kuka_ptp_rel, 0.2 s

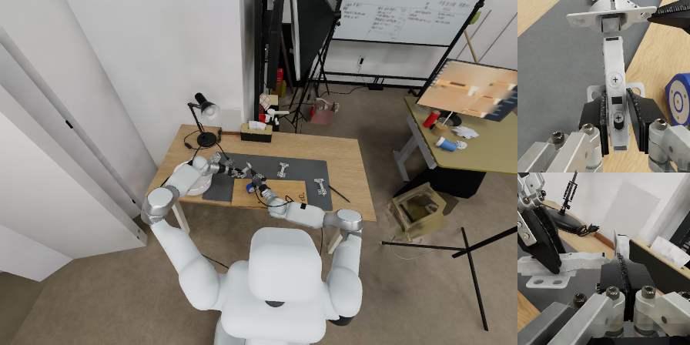R joints 10 68 -72 84 52 2 39, 689 135 152, 86 51 -4, 47 -75 46, 2. L joints -37 -46 94 -60 -84 6 47, 693 194 114, 38 -67 -64, -86 -52 3, 16. Camera -124 51 1162, 62 3 -79, 7 -100 2

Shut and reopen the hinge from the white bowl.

R: PTP_REL {A1 -0.83, A2 -0.19, A3 1.33, A4 -0.10, A5 2.00, A6 1.58, A7 -0.68}
R: GRIP(0.0)
L: PTP_REL {A1 0.09, A2 0.03, A3 -0.01, A4 -0.01, A5 0.02, A6 -0.06, A7 -0.03}
L: GRIP(0.0)
